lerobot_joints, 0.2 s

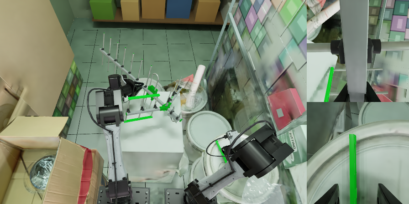R joints -56 115 46 -13 -29 -72, 241 -345 921, 48 17 -86, 32 -95 -1, 39. L joints 10 149 92 22 55 -64, 587 102 976, 61 -72 -32, 25 -21 95, 13. Camera -85 24 1839, 54 0 -84, 3 -100 1
{"right_j1.pos": -56.1, "right_j2.pos": 114.7, "right_j3.pos": 46.5, "right_j4.pos": -13.3, "right_j5.pos": -29.1, "right_j6.pos": -72.4, "right_grip.pos": 40, "left_j1.pos": 10.2, "left_j2.pos": 148.6, "left_j3.pos": 91.8, "left_j4.pos": 22.5, "left_j5.pos": 54.9, "left_j6.pos": -64.1, "left_grip.pos": 13}

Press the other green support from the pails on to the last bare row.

{"right_j1.pos": -56.3, "right_j2.pos": 116.1, "right_j3.pos": 46.1, "right_j4.pos": -11.7, "right_j5.pos": -30.2, "right_j6.pos": -72.2, "right_grip.pos": 41, "left_j1.pos": 10.2, "left_j2.pos": 148.6, "left_j3.pos": 91.8, "left_j4.pos": 22.5, "left_j5.pos": 54.9, "left_j6.pos": -64.1, "left_grip.pos": 0}
